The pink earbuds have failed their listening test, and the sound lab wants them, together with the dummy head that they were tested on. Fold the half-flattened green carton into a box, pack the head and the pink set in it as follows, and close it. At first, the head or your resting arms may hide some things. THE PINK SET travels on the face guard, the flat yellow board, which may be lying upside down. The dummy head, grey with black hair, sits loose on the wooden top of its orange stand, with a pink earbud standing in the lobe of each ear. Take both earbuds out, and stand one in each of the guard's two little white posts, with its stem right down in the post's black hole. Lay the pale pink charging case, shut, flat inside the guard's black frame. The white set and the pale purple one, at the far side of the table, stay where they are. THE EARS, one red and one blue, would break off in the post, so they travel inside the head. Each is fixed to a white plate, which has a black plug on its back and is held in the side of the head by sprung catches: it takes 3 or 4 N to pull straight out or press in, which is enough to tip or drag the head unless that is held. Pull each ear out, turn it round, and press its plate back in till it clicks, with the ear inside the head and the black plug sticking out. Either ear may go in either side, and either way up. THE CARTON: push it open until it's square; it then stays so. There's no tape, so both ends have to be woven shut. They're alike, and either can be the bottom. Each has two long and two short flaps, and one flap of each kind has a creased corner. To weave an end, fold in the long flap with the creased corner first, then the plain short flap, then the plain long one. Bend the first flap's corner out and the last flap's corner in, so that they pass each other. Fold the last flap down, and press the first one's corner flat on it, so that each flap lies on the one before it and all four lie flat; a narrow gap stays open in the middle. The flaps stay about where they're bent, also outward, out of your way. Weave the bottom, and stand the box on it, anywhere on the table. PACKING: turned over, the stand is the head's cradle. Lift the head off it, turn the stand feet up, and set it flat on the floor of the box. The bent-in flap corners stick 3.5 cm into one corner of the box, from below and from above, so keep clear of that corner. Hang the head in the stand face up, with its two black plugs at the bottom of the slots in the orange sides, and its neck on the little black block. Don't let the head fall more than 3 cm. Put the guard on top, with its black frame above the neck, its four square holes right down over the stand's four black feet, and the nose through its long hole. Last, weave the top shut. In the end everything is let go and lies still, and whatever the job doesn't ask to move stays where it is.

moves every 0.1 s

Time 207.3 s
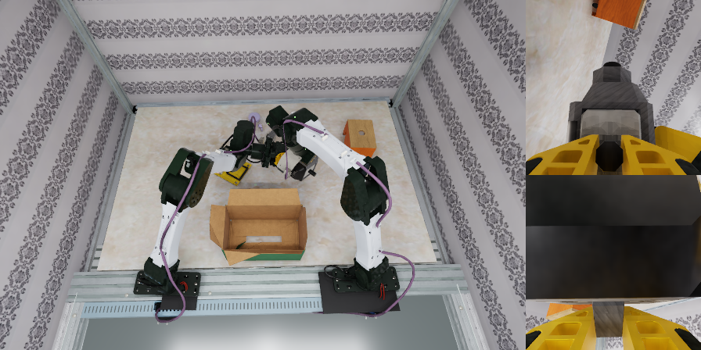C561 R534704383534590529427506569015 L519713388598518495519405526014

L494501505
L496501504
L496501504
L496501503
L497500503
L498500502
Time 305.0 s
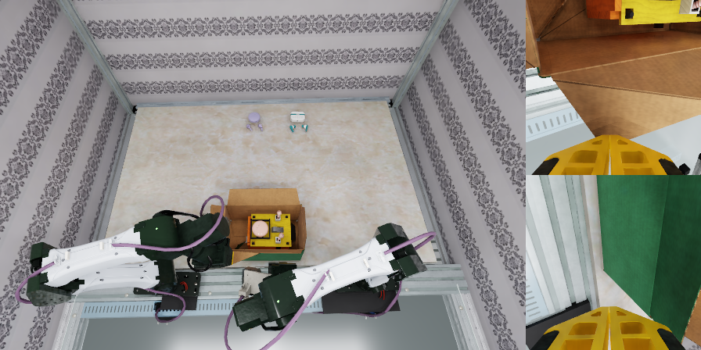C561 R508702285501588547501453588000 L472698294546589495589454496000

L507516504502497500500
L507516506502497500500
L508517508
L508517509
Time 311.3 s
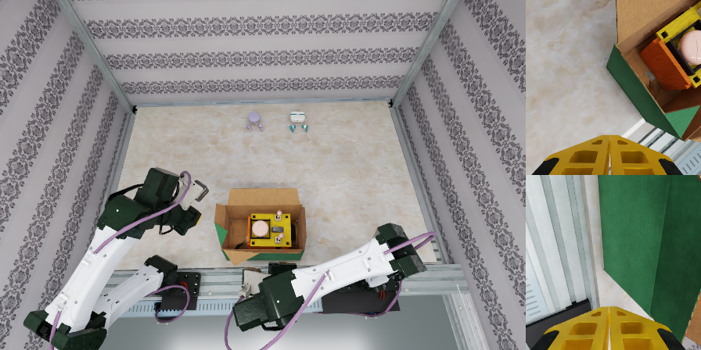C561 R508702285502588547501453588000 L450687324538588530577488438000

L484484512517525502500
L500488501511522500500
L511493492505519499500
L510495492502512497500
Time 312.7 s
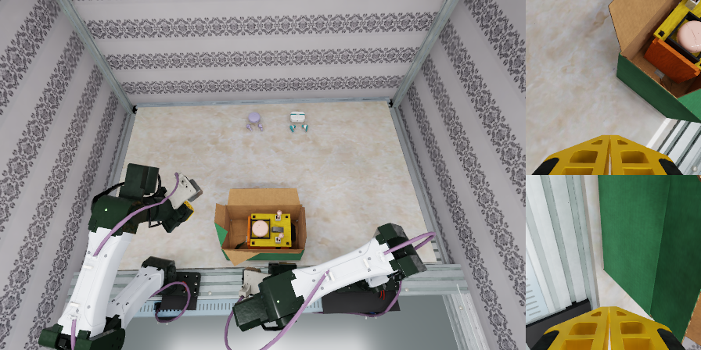C561 R508701285501588547500453588000 L446683326544583534562500421000

R501502500524474503500
R499507513525475503500
R494509529519482505500
R488500530511492509500
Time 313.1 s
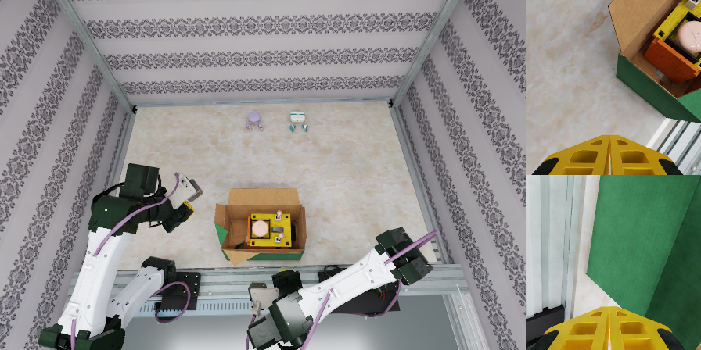C561 R511706286493579561478439576000 L446683326544583534562499421000

R488495522507496509500
R490484520505497508500
R493477527503498507500
R496473536503499506500
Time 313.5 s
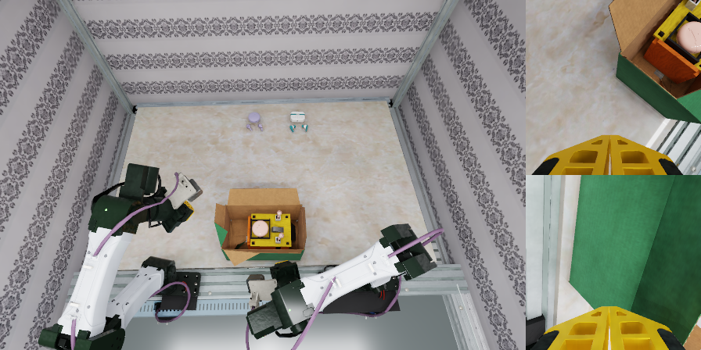C561 R509704292490577562478437574000 L446683326544583534562499422000

R496471541503499507500
R495480542503498506500
R494488543504497506500
R494500542504497505500
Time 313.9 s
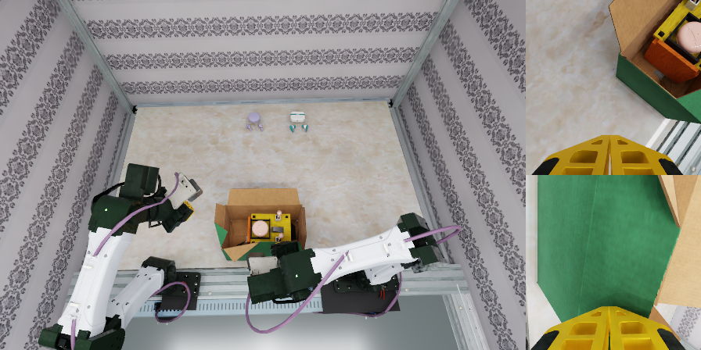C561 R509700304488578561480438576000 L446683326544583534562499422000

R496511539505497504500
R495518532505498504500
R495522526505498504500
R495514518504499505500
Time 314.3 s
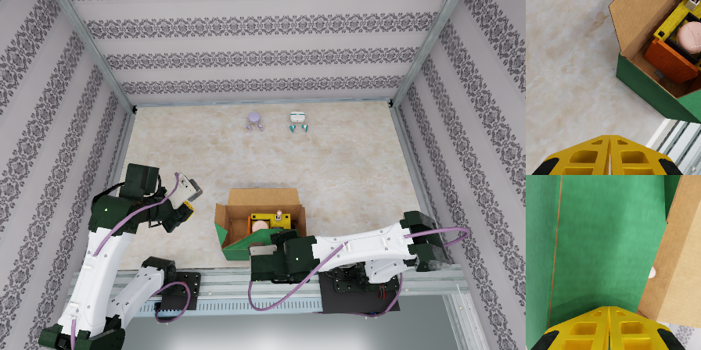C561 R509706311488578561477438575000 L446683326544584534562499422000

R495505513504499506500
R495498510504500507500
R497497509504501506500
R500481501503502506500
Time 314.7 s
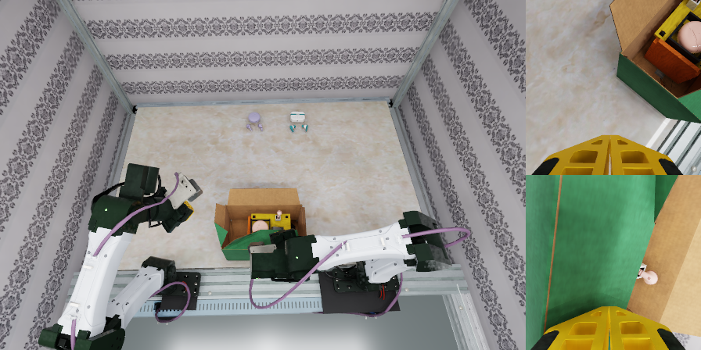C561 R509707312487578562475437574000 L446683326543584534562499422000

R504464494502502506500
R520446500498500503500
R535433509494499501500
R558449518489499498500
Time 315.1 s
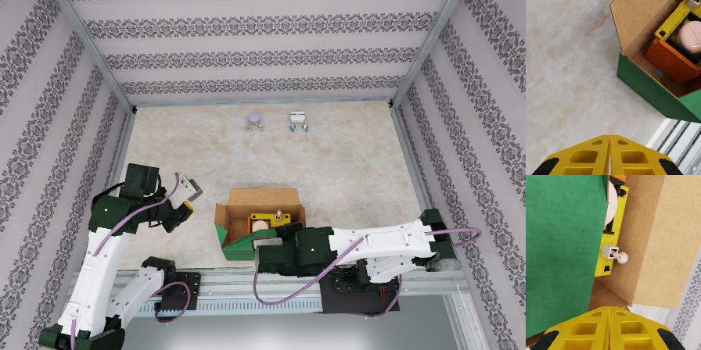C561 R513692314484578560479438576000 L446683326543584534562499422000

R571472522484498494500
R566503515484498492500
R551523507485496493500
R532534499488495494500
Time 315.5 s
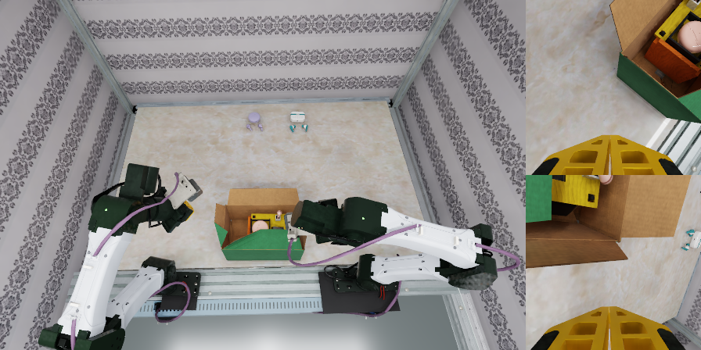C561 R533687322489584552483447583000 L446683326543584534562499422000

R517532497490495497500
R500528503494496501500
R487527509497497505500
R483519508498497506500
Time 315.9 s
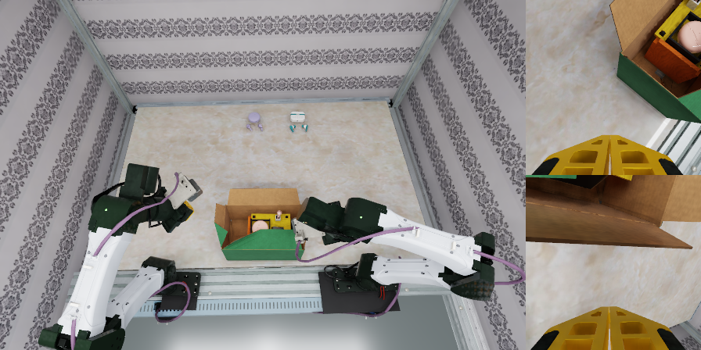C561 R539698322495589545477455586000 L446683326543584534562499422000

R483510506499497507500
R473498503500498507500
R464493502500499505500
R455492502500500505500
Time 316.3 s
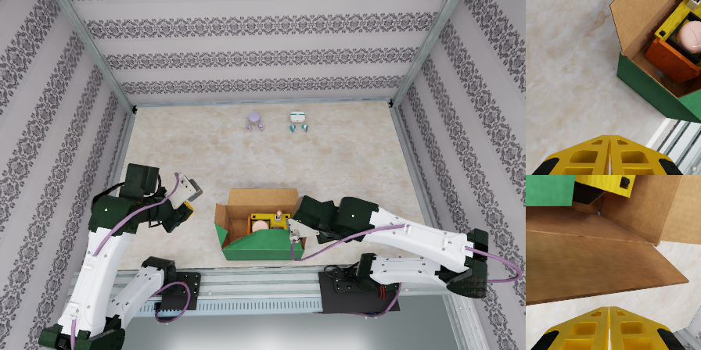C561 R536700323494590544475456586000 L446683326543584534562499422000

R449491502500501507500
R454500503501502508500
R456506503502503509500
R460513504502503509500
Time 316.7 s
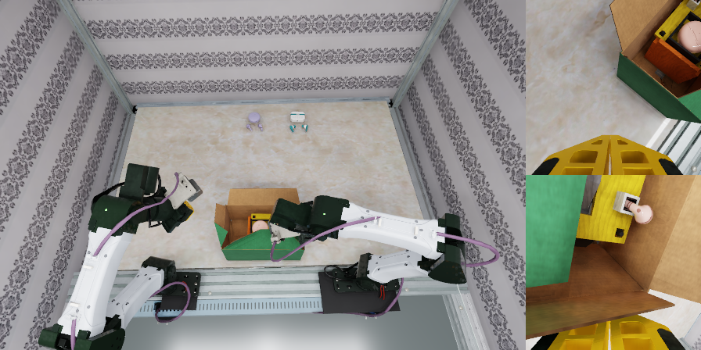C561 R523702323496591542472458587000 L446683326543584534562499422000

R463516504502503509500
R471510504503503509500
R478505503503502509500
R485503503502502507500
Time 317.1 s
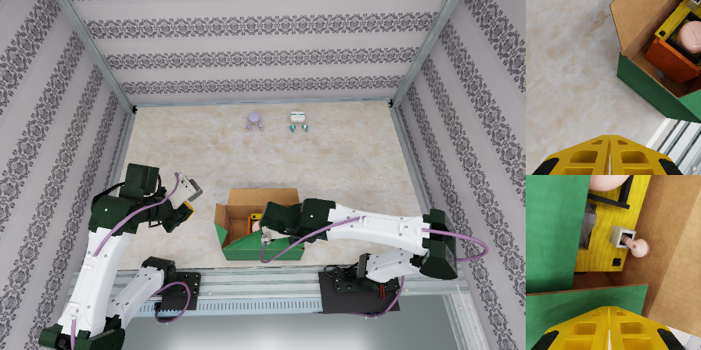C561 R517705323493590543474457586000 L446683326543584534562499422000

R490503502502502505500
R499487499500502503500
R506471495498502502500
R527470514484503499500
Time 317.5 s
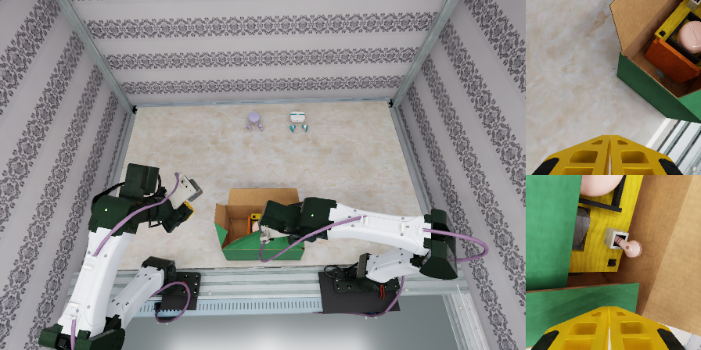C561 R517703323492590543476456587000 L446683326543584534562499422000

R547474532470504496500
R548494551459497503500
R531512548452483513500
R495525536458468526500
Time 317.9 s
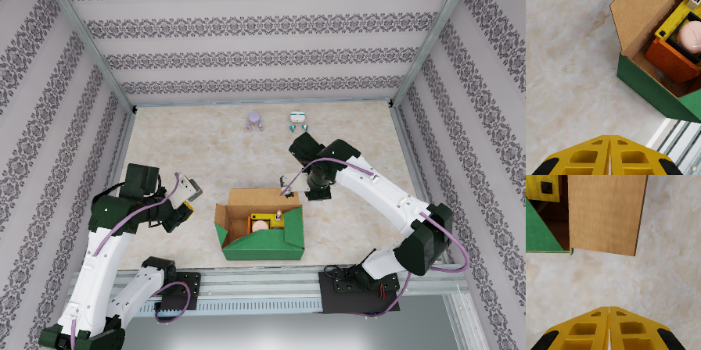C561 R533699345493599510488489599000 L446683326543584534562499422000

R468526528468462536500
R455515514481464536500
R453504510490470534500
R458503502496479527500
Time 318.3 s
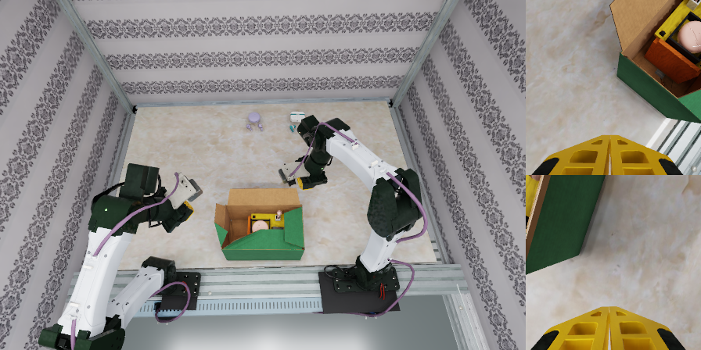C561 R526709352471594482461506592000 L446683326543584534562499422000

R462507495498486521500
R472505493498491515500
R480504492497494510500
R486489491496496508500
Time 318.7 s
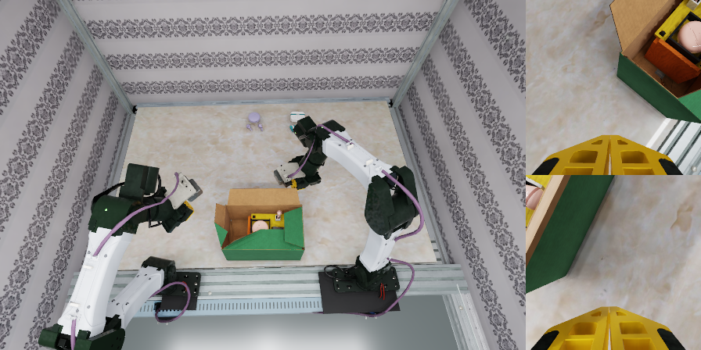C561 R520710353463591480454500589000 L446683326543584534562499422000

R489477489496498507500
R490470480496498506500
R491465471496498506500
R493466460495498506500
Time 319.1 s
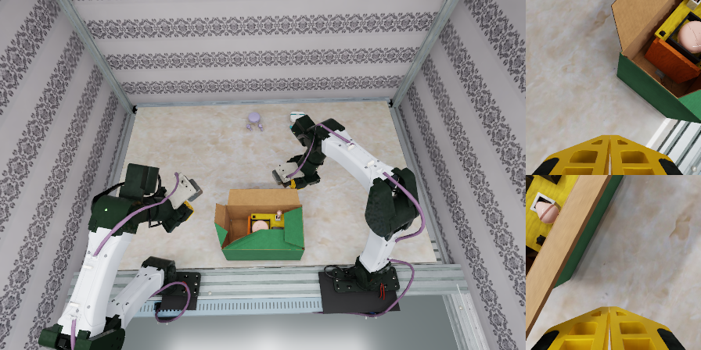C561 R519706350463591480451499587000 L446683326543584534562499422000

R494466455496500506500
R496475449494501505500
R497486445492501504500
R498498447491501503500
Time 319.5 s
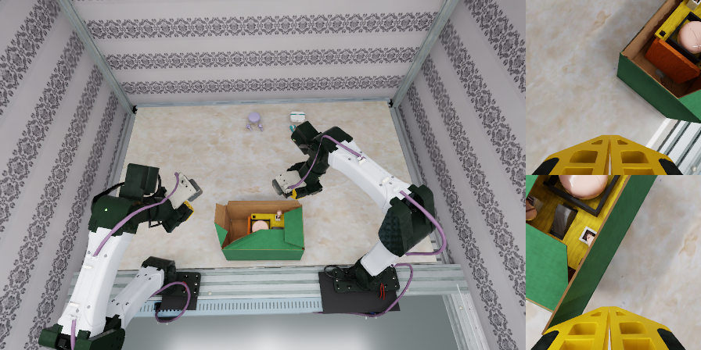C561 R518700341462591482450497587000 L446683326543584534562499422000

R497505452493501503500
R496511461494502504500
R494515469496502505500
R494510479496502505500
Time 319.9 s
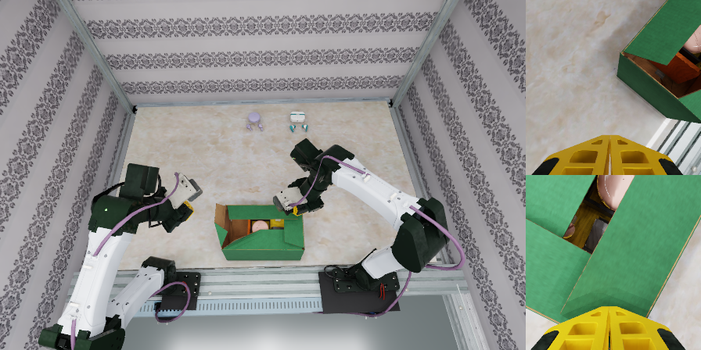C561 R519705329462590480451498587000 L446683326543584534562499422000

R495504484495501504500
R496500487494501503500
R496499488494500503500
R501484491494500503500
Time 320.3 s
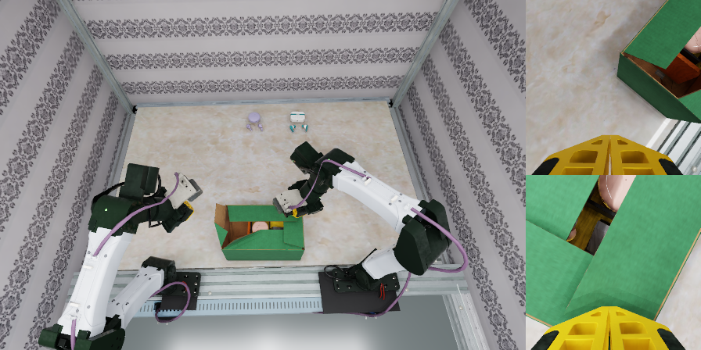C561 R518705329461590481452498588000 L446683326543584534562499422000

R505468494495499503500
R505469495495499503500
R502474497497499504500
R503488494496499503500
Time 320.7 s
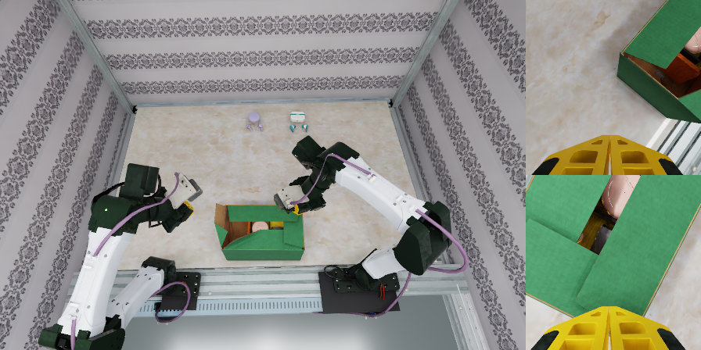C561 R519699329461590480452498588000 L446683326543584534562499422000

R502492493496499502500
R500492496497499503500
R499492496497499503500
R499492498498499503500
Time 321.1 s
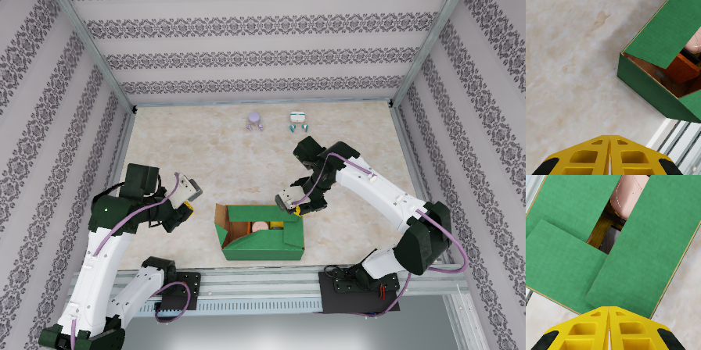C561 R520699327461589477451501587000 L446683326543584534562499422000

R498493499499500503500
R499496500
hold
hold
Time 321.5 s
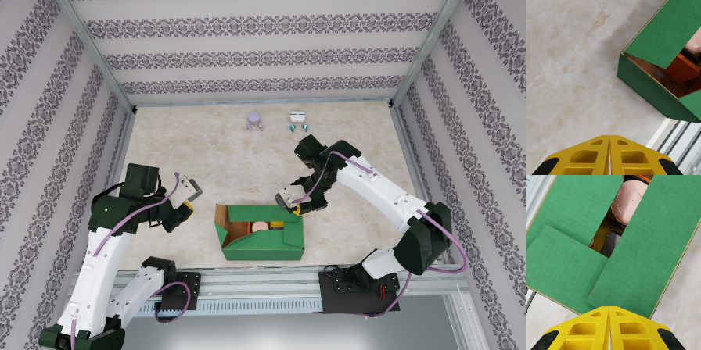C561 R519698327459588476451501587000 L446683326543584534562499422000

hold
hold
R520492494502519499514 L505514500504517507500
R539484487503538498510 L511527499509534515500
R555479481503553499517 L514539499512547520500
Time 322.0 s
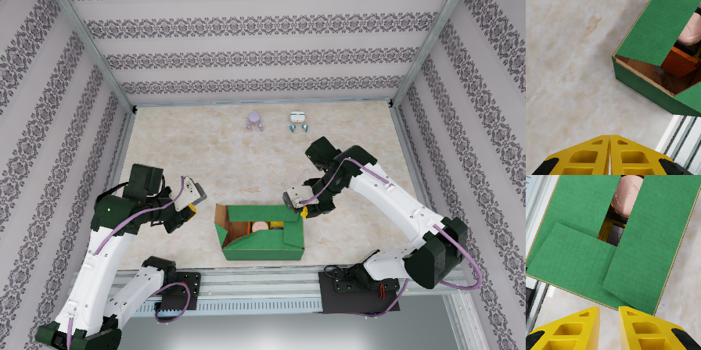C561 R525693324453587486468498595013 L449685326544584531546508412000

R559480482503561499508 L513547499512551523500
R558488485498565500515 L514545505510538518500
R557495487494567502511 L519540507508527512500
R555497490494568505516 L513528507505514507500
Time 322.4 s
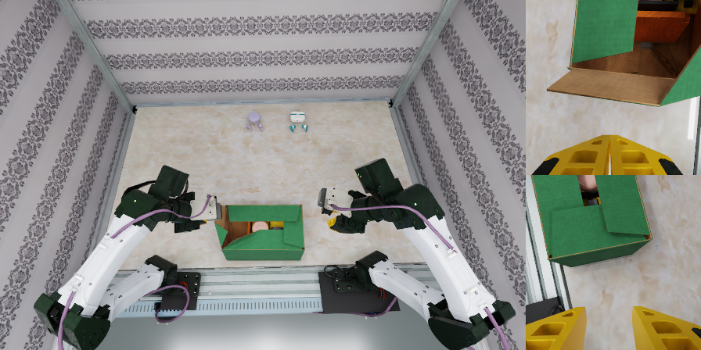C561 R542683316448583521528494596032 L455697325541589520506520402000

R554497491495568508511 L505517506503506504500
R538502497495549505505 L510502504502501503500
R523507503494530502500 L519494500500501503500
R511510508495516499500 L530494499498500503500
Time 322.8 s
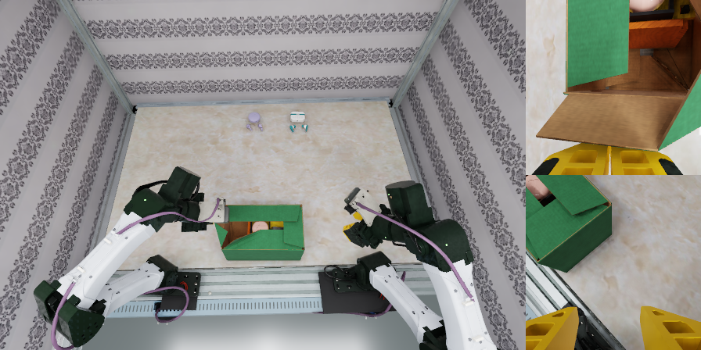C561 R551681312455580540566500575040 L461697326541589521498523403000

R507508510497510498500 L535493503499496501500
R505508510499507497500 L534506505499494501500
R505507510500506496500 L533515505499493501500
R504506510500504497500 L527522506500493500500
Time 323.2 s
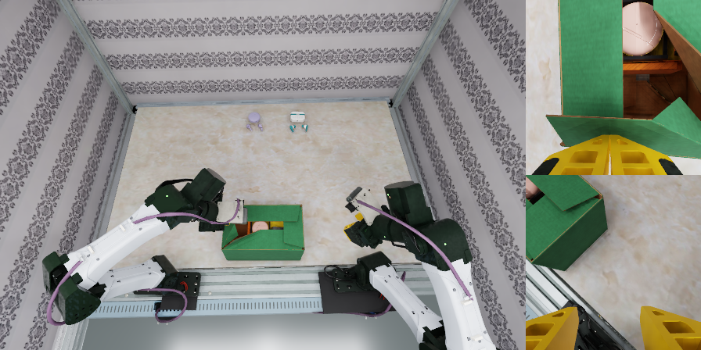C561 R552682312458582540571502571040 L471698325539590519496522403000

R502502510502502498500 L523528507500493499500
R501500508 L512525506500494500500
R500499506 L505520505499495501500
R500498503 L501513504499496501500
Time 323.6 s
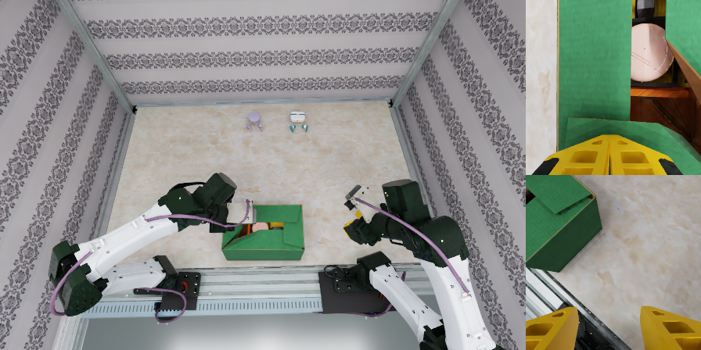C561 R552683314460582541572500570040 L477702327541589521500523403000

R499498501 L499513502499496502500
L492498497498497503500
L486483494498497504500
L486483494497498504500
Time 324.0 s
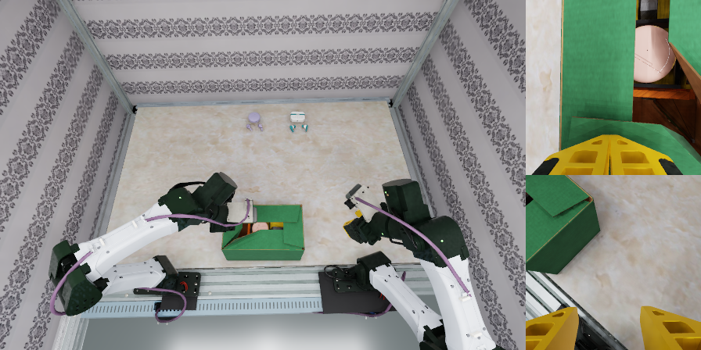C561 R552683315460582542572499569040 L477700327540589521501523403000

L489484496498498502500
L490493495
L491497495498499502500
L492496496
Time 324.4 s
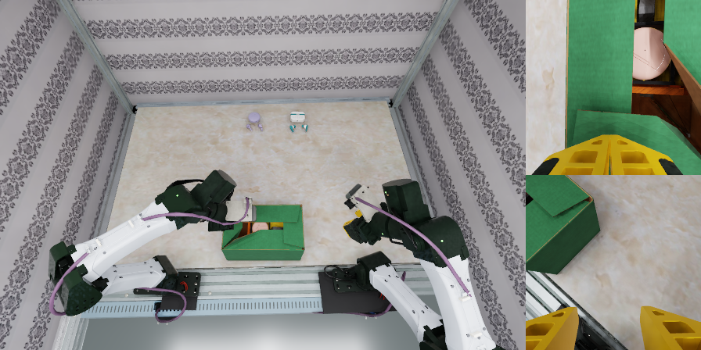C561 R552683315460582542572499569040 L477698326539590521500522403000

L492496497
L494496498
L496496500
L498498501
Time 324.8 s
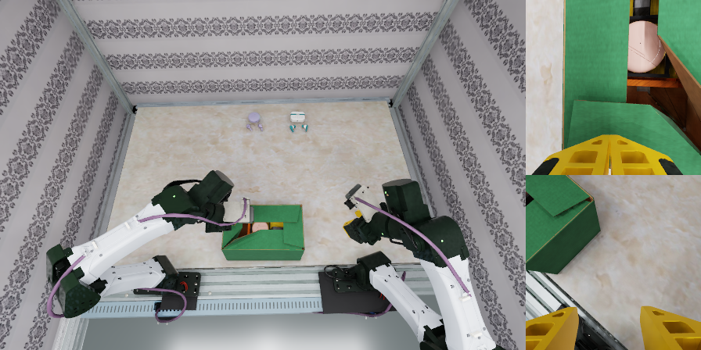C561 R552683315460582542572499570040 L475697325539590520501522402000

hold
hold
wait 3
L504475488497499505500
L507450475494497511500
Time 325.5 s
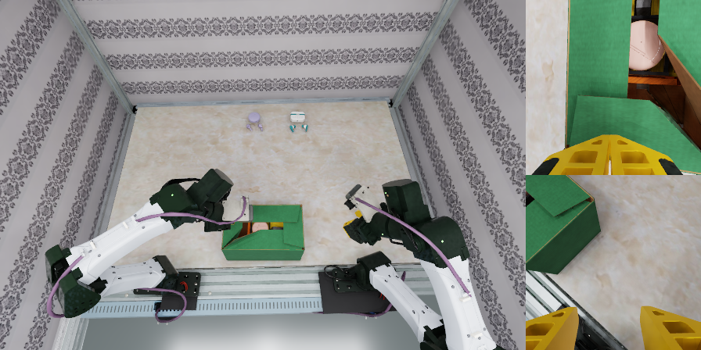C561 R552683315460582542572499570040 L476692324538590521502522402000

L513452454493497520500
L509479436491495531500
L496531436494492538500
L489560449501489537500
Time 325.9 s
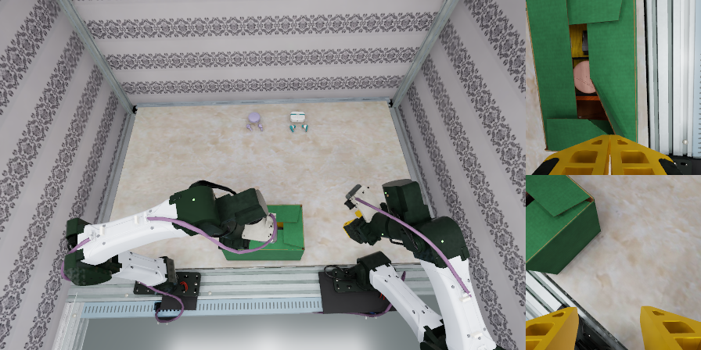C561 R552683315460582542572499570040 L486682305522596514493516402000

L485563471506489528500
L487558484508490520500
L492546493508493513500
L497540495507496508500
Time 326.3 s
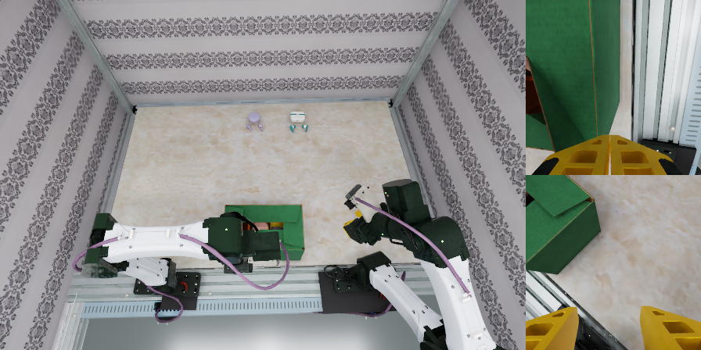C561 R552683315460582542572499570040 L483697298502598519496519402000

L499539503506498506500
L498542510504499505500
L498534510504499505500
L499524507503500504500
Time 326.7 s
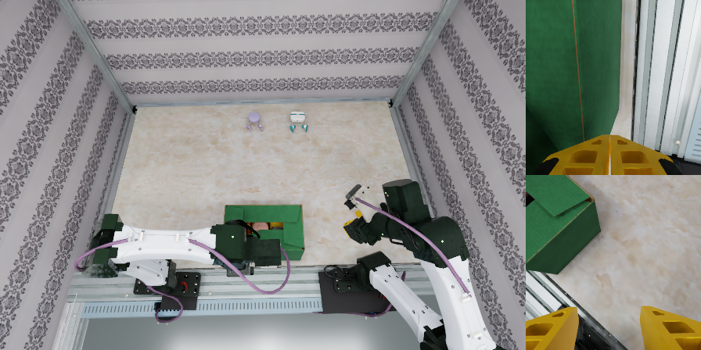C561 R552683315460582542572499570040 L482704298501598521499521402000

L500515504503501504500
L497514503502502505500
L492504509502502506500
L488495514502502506500
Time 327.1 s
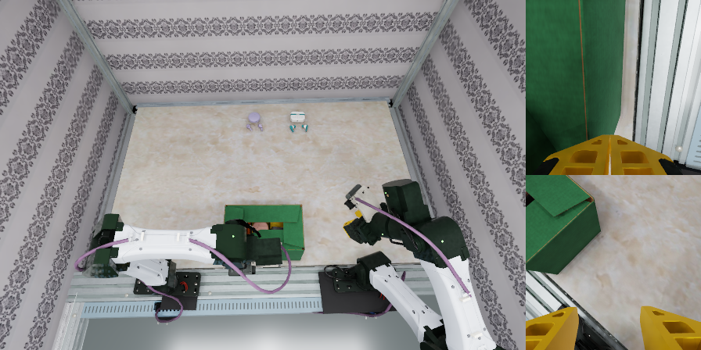C561 R552683315460582542572499570040 L484704300503598522500522402000

L484489522502502506500
L482483525502503505500
L480485529502503504500
L479489530501504503500
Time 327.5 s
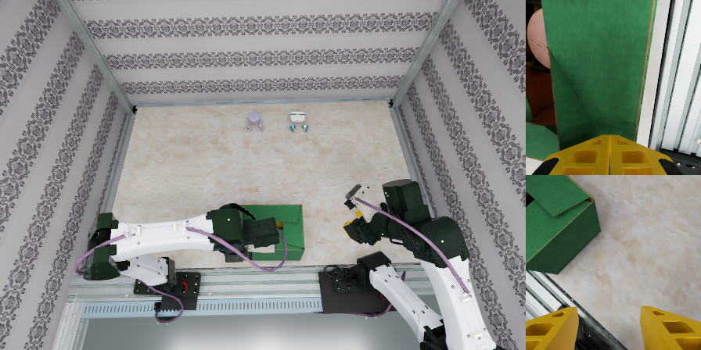C561 R552683315460582542572499570040 L481702307500597523502523403000

L479500527501505503500
L480511523500506503500
L485521513500507504500
L491525507500507503500
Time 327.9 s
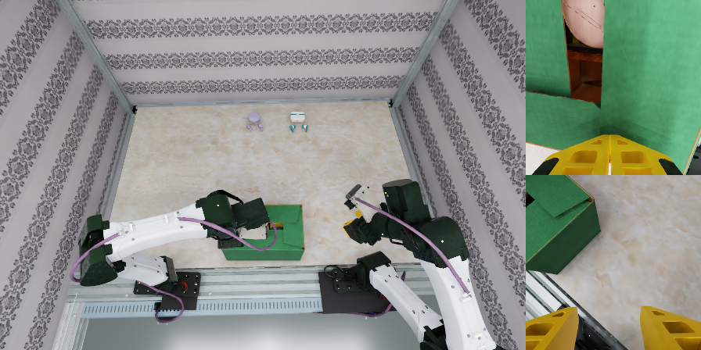C561 R552683315460582542572499570040 L475704316498597524501524403000

L496519501499506502500
L497512500499504501500
L496510499499503502500
L495511498499502503500
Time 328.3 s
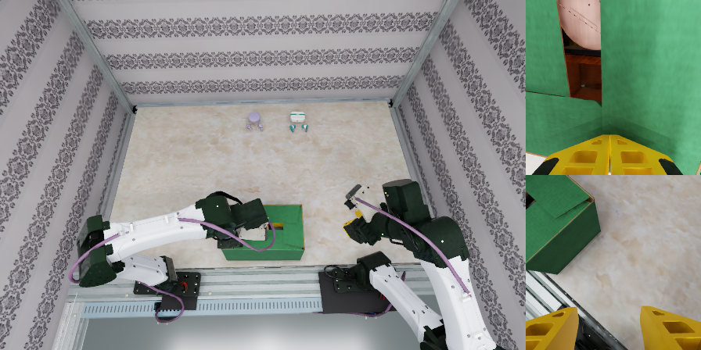C561 R552683315460582542572499570040 L475705317499597524499524403000

L493491497498502502500
L491472495497501501500
L467459499490490488514
L444450501483480475514
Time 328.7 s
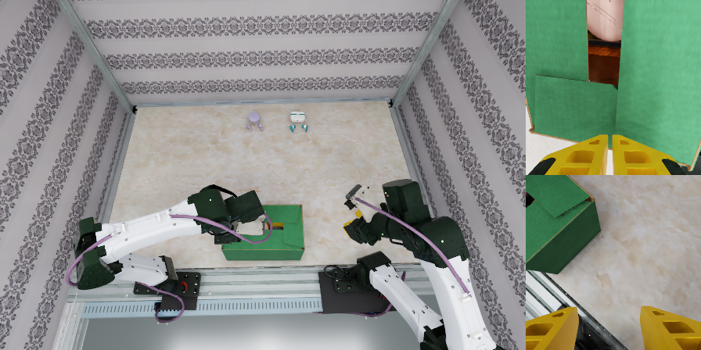C561 R552683314460582542572500570040 L470698320505597522509521403008

L426452499485470465524
L429459490489469461514
L445473482496469464520
L457480485502468466513
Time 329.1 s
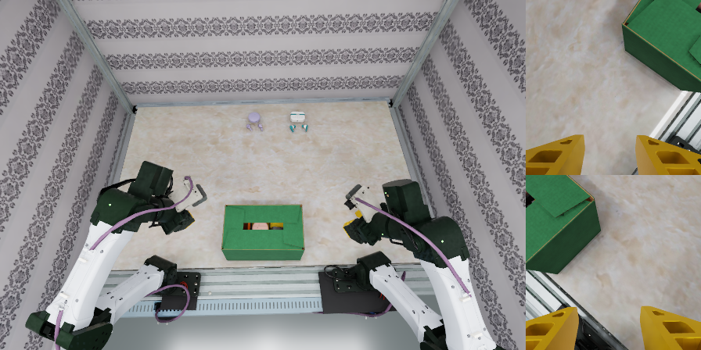C561 R552683314460582542572500570040 L441683324528590533562509422036

L484488486502484476507
L504493488501499484500
L520499489498511490500
L516500492498509493500
